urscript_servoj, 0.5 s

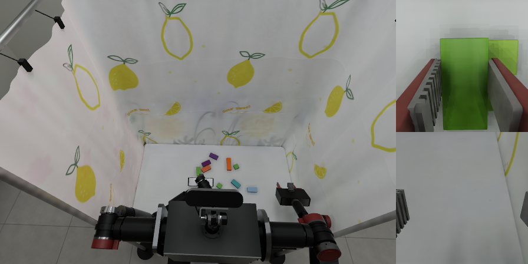R joints 65 -70 -69 -135 27 63 1, 309 -415 153, 77 -2 -63, -2 -100 1, 70. L joints -93 -115 153 -90 23 105 -57, 341 50 42, 27 -1 -96, 0 -100 0, 27. Camera -142 24 1337, 56 4 -83, 4 -100 -2
servoj([1.1359, -1.2301, -1.2068, -2.3561, 0.4687, 1.0989, 0.0120]) # right
rq_move(0) # right
servoj([-1.6308, -2.0135, 2.6659, -1.5656, 0.4062, 1.8397, -0.9917]) # left
rq_move(156) # left

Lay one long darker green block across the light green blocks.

servoj([-1.6110, -2.0263, 2.6449, -1.5553, 0.4389, 1.8273, -0.9714]) # left
rq_move(101) # left
